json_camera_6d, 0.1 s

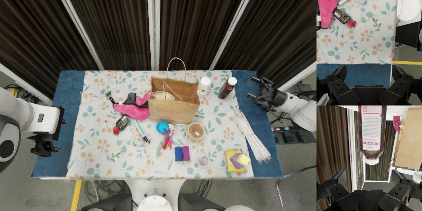R 441 -90 816, -91 -41 2, -39 86 -32, 85. L -335 102 581, 2 39 92, 0 92 -39, 85. Camera 872, -2 -38 -92
{"right": {"position": [0.441, -0.090, 0.816], "rotation": [-0.118, 0.301, 0.946, -0.393, 0.861, -0.322], "gripper": 0.085}, "left": {"position": [-0.335, 0.102, 0.581], "rotation": [1.000, -0.011, -0.015, 0.005, 0.923, -0.386], "gripper": 0.085}}

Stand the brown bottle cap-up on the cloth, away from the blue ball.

{"right": {"position": [0.449, -0.089, 0.806], "rotation": [-0.094, 0.344, 0.934, -0.361, 0.863, -0.354], "gripper": 0.085}, "left": {"position": [-0.335, 0.102, 0.581], "rotation": [1.000, -0.011, -0.015, 0.005, 0.923, -0.386], "gripper": 0.085}}
